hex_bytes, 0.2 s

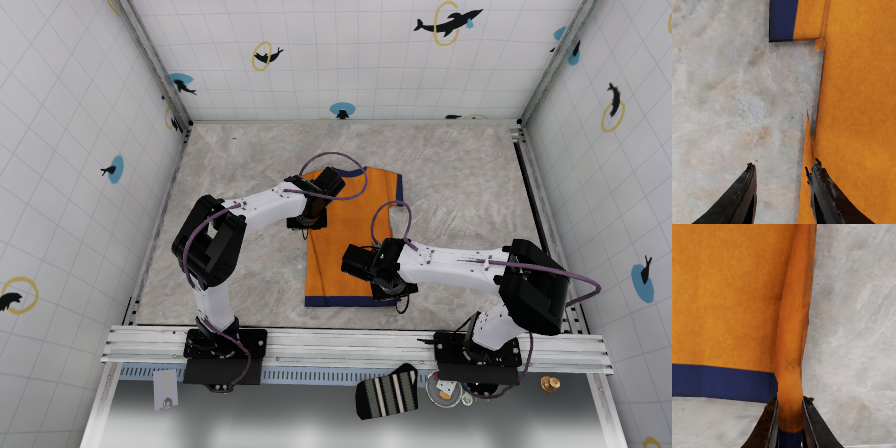R 116 877 314, 18 96 20, 97 -21 12, 11. L -119 881 509, -20 92 34, 98 17 10, 28. Camera 949, -3 87 49, 100 3 0

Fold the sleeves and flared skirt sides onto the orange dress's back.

83C73C7986E07A7821FFF9317A38AA7AD8687DCAEE
